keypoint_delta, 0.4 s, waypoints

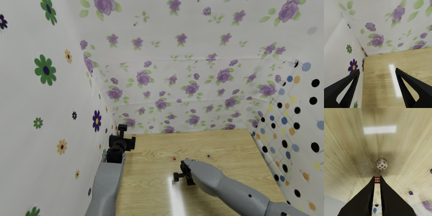R 184 911 285, 27 96 2, -5 -1 100, 13. L -216 722 448, -6 60 79, 99 14 -3, 89. Base. Camera 930, 0 73 69, 100 0 0

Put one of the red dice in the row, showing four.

R498505492496500502496500493 B500500500
